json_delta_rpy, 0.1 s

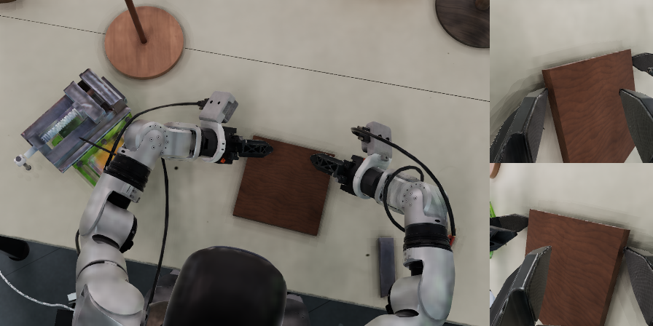R 349 -86 31, 33 69 -65, 17 -72 -68, 57. L 346 38 31, 33 -70 -64, -18 -71 68, 57. Camera 2 -30 1117, 28 7 -96, 25 -97 0

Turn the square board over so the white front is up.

{"right": {"position": {"x": 0.1, "y": 0.0, "z": 1.5}, "rotation": {"roll": 0.0, "pitch": -0.3, "yaw": 0.0}, "grip": 0.68}, "left": {"position": {"x": 0.3, "y": 0.1, "z": 1.1}, "rotation": {"roll": 0.0, "pitch": -0.2, "yaw": 0.0}, "grip": 0.67}}
